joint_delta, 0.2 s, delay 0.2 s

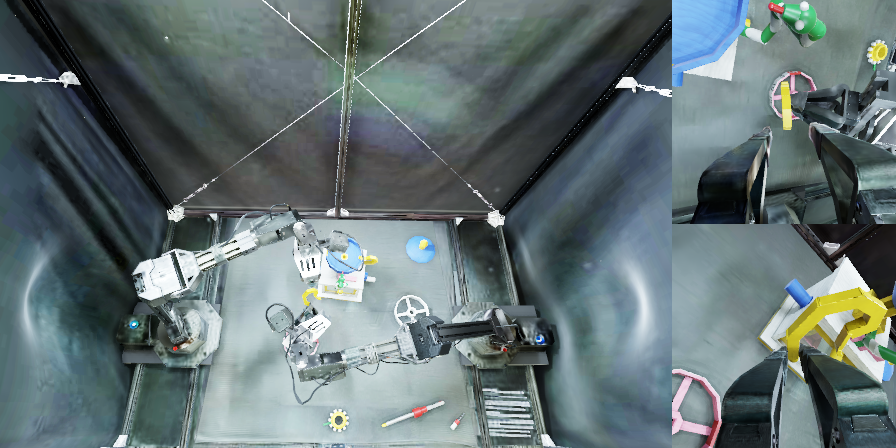R joints 13 53 -52 -56 100 54, 52 88 150, 84 0 -54, 38 -70 60, 8. L joints 27 7 -10 -23 90 13, 105 81 252, -33 -19 -92, -91 -18 36, 29. Camera -230 48 1236, 46 -3 -89, 0 -100 3

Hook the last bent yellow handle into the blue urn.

R500497502500500501492 L498500504500497503501
